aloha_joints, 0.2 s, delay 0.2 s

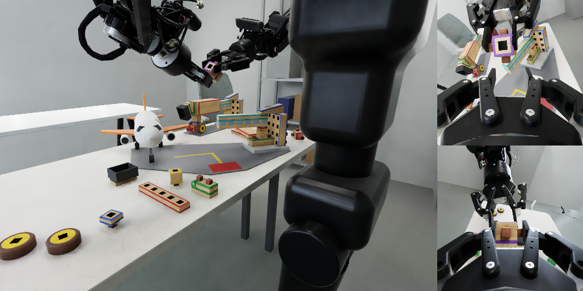R joints 99 -28 -32 92 -98 -32 18, 344 55 307, 9 95 -30, 97 -2 24, 43. L joints -78 58 16 -98 122 26 -24, 339 99 273, 22 -90 -38, -92 -6 -40, 48. Camera -131 587 296, 62 -73 -29, -77 -64 0
[-1.369, 1.016, 0.287, -1.711, 2.121, 0.460, -0.416, 0.54, 1.728, -0.491, -0.567, 1.603, -1.704, -0.551, 0.307, 0.49]

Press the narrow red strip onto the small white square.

[-1.356, 1.020, 0.273, -1.714, 2.123, 0.455, -0.415, 0.54, 1.678, -0.476, -0.500, 1.576, -1.894, -0.520, 0.252, 0.00]
